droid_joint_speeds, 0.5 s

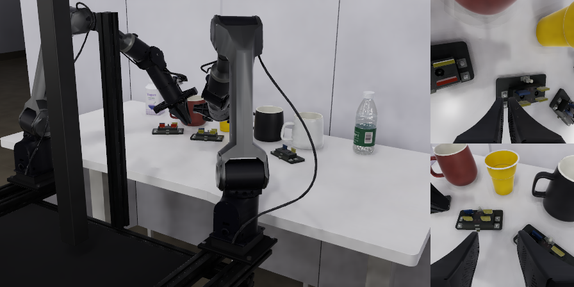R joints 41 104 -52 36 -20 -24, 379 -8 94, 73 43 -52, 45 -89 -10, 41. L joints -16 108 -71 -27 34 -24, 414 137 55, 33 -36 -88, 36 -81 46, 5. Camera -826 -796 500, 79 53 -32, 56 -83 0

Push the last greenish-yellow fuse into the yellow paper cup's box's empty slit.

[-0.43, -0.84, -0.03, -0.72, 1.44, 0.45, 0.01, -0.24, -0.92, 0.47, 0.71, 0.04, 0.55, 0.10]
